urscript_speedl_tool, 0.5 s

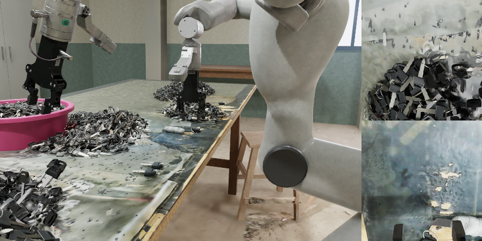R 33 216 1022, 0 100 -3, -96 1 27, 43. L -277 116 655, -35 93 13, 80 37 -48, 36. Camera 294, 0 23 97, 100 -1 0

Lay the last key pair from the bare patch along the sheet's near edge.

speedl(in_tool([-0.079, 0.001, 0.001, -0.02, -0.03, 0.31]), a=5) # right
rq_move(99) # right
speedl(in_tool([0.000, 0.000, 0.000, 0.00, 0.00, 0.00]), a=5) # left
rq_move(125) # left
